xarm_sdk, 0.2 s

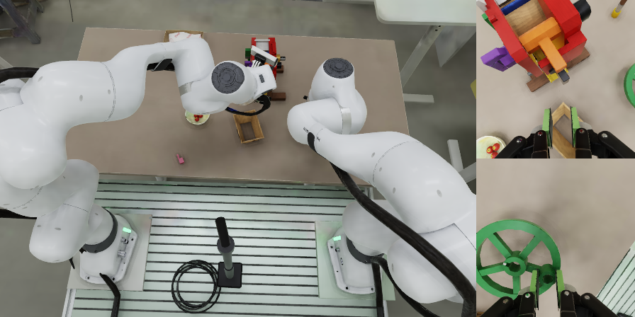R 307 -233 73, 0 0 -100, -92 -40 0, 23. L 396 -52 142, 43 -20 -88, -42 -91 0, 28. Camera -204 -17 1076, 38 0 -92, 4 -100 1
right.set_servo_cartesian([307.1, -233.1, 73.3, 180.0, 0.1, -66.3])
right.set_gripper_position(227)
left.set_servo_cartesian([395.6, -51.6, 141.5, 179.9, -28.6, -24.5])
left.set_gripper_position(268)

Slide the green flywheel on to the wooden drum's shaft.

right.set_servo_cartesian([306.5, -233.7, 72.3, 179.8, 0.1, -66.2])
right.set_gripper_position(0)
left.set_servo_cartesian([395.6, -51.6, 141.5, 179.9, -28.5, -24.4])
left.set_gripper_position(261)
